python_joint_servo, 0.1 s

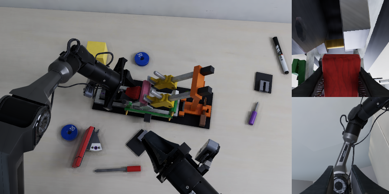R joints 72 69 -24 33 -46 82, 192 -4 287, 67 75 3, -20 21 -96, 21. L joints -11 129 -88 -52 61 -61, 405 74 55, -5 -67 -74, 99 -15 7, 40. Camera -1 -14 951, 40 4 -91, 10 -99 0
right.servo_j([1.256, 1.203, -0.413, 0.573, -0.811, 1.438])
right.gripper.move(0.021)
left.servo_j([-0.194, 2.253, -1.534, -0.901, 1.065, -1.069])
left.gripper.move(0.040)

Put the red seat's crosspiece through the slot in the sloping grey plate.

right.gripper.move(0.022)
left.servo_j([-0.193, 2.249, -1.523, -0.911, 1.057, -0.933])
left.gripper.move(0.000)
